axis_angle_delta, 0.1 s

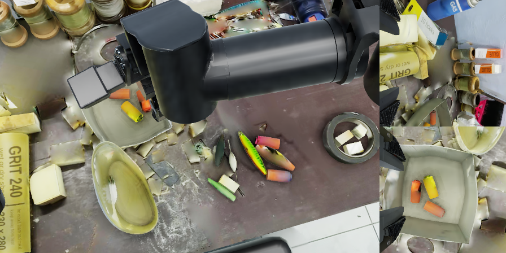R 470 4 79, 14 12 -98, 96 23 16, 60. L 374 331 144, 79 -22 -57, -26 -96 0, 82. Camera 167 -3 767, 30 -8 -95, -26 -97 0

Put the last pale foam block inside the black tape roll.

right position: -2.6 -1.8 1.3; rotation: -0.41 0.17 0.90 4.6; gripper: 6.1
